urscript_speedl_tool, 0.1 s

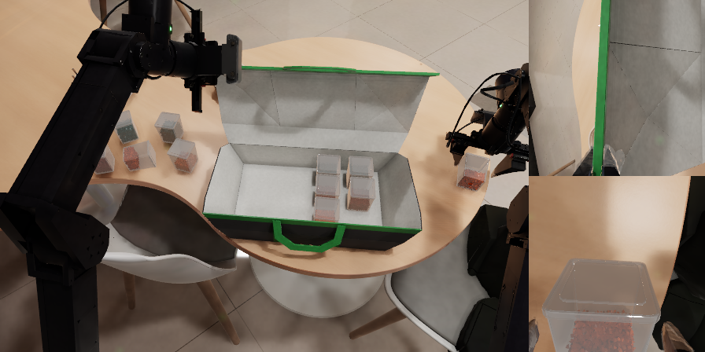R 446 659 470, 1 100 -1, 93 -1 -38, 75. L -94 437 565, 56 59 57, -7 73 -68, 5. Camera 704, -3 82 57, 100 4 0

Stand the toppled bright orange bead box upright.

speedl(in_tool([0.010, -0.002, 0.028, -0.01, -0.02, 0.00]), a=5) # right
rq_move(85) # right
speedl(in_tool([0.000, 0.000, 0.000, 0.00, 0.00, 0.00]), a=5) # left
rq_move(255) # left
